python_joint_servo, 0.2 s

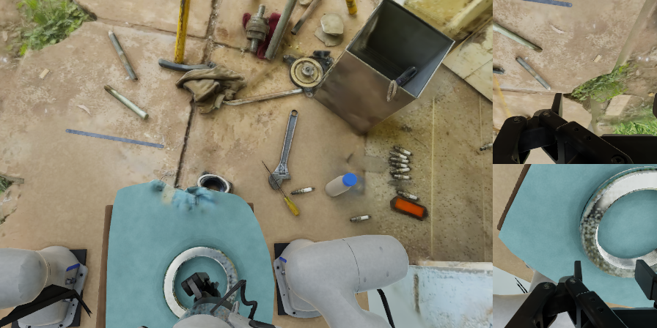R joints 7 -86 37 -128 34 54 90, -47 -100 431, 12 -14 -98, 83 56 2, 56. L joints 1 -63 7 -161 4 126 5, 348 411 388, 48 0 -88, 2 100 1, 88. Camera 27 -78 1029, 27 -11 -96, -3 -99 11
right.servo_j([0.126, -1.495, 0.651, -2.228, 0.599, 0.939, 1.575])
right.gripper.move(0.056)
left.servo_j([0.025, -1.106, 0.127, -2.810, 0.064, 2.205, 0.090])
left.gripper.move(0.088)

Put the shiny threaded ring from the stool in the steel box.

right.servo_j([0.142, -1.502, 0.673, -2.235, 0.641, 0.925, 1.646])
